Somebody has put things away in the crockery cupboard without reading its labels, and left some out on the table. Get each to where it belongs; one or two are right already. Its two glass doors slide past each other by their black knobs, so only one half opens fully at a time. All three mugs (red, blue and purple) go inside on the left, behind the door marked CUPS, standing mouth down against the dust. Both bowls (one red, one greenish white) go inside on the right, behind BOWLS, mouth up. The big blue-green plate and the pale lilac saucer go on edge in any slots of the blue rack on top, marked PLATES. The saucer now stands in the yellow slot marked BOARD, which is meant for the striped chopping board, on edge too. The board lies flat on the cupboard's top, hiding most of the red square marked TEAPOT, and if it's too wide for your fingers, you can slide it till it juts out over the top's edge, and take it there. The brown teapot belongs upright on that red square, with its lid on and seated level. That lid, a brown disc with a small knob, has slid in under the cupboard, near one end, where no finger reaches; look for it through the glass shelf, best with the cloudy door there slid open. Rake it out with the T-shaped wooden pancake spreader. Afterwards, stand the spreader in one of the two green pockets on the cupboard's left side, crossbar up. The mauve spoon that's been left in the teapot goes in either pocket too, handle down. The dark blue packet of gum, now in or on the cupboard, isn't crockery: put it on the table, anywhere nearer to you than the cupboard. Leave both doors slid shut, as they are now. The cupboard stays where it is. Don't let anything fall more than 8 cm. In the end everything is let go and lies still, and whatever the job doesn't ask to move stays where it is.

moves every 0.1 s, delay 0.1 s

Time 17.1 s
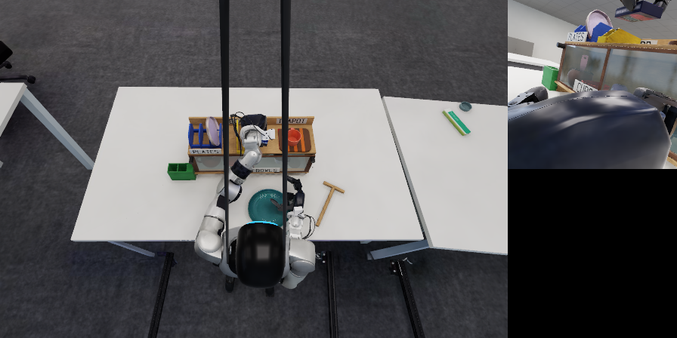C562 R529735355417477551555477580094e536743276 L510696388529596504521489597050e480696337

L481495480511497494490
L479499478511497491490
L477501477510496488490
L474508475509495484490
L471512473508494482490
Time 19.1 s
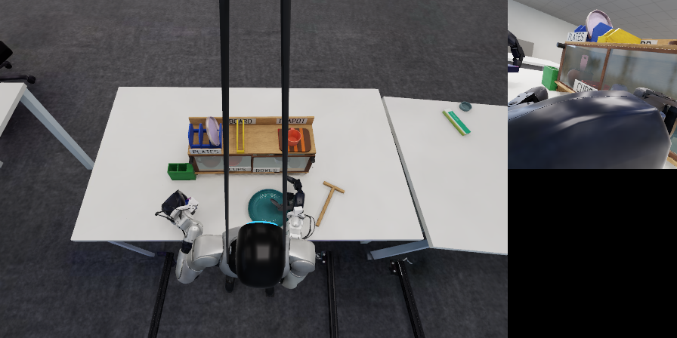C562 R529735355417478551555477580094e536743276 L439747340530592524445497583050e447734279

L496528497497498502490
L498519499
L498516497
L496510495498499500530
L497507495498499500530
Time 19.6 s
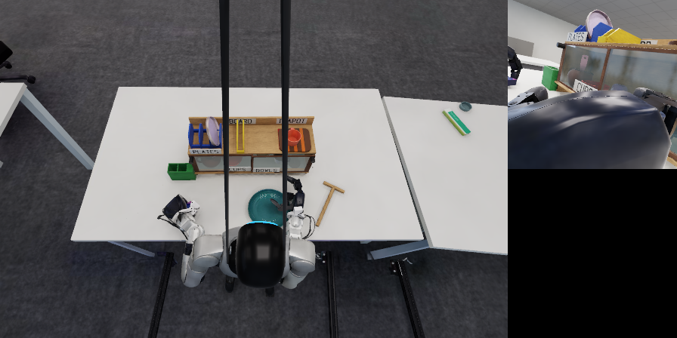C562 R529735355417478551555477580094e536743276 L438756340528593522444497583050e451736276

L496504495499499500524
L496503495499498500516
L497503495498498499512
L496503495498498500509
L496503496498499500507
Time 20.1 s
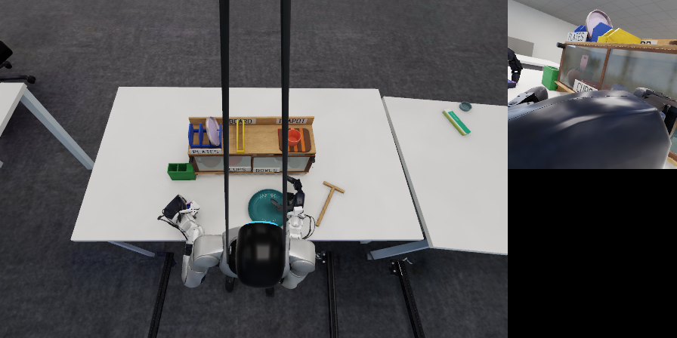C562 R529735355417478551555477580094e536743276 L438757340528593522443498582067e451736276

L497501497499499501506
L499500499500500500506
L500500500500500500506
L500500500500500500506
L500500500500500500505
L501500500500500500505
L500500500500500500505
L498492499500500500505
L496485497500500500505
